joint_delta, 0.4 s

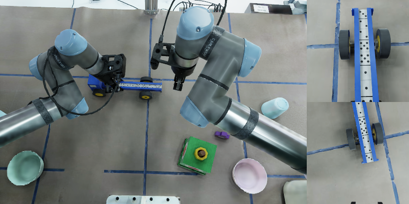R joints 40 -45 90 -98 116 -19, 516 -113 150, 1 0 -100, 98 -21 1, 35. L joints -41 -131 -68 -132 -126 20, 549 115 42, 0 -34 -94, -100 1 -1, 33. Camera 195 -22 807, 35 0 -94, 2 -100 1

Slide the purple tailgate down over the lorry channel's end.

R505464575458503575499 L500500500500500500467
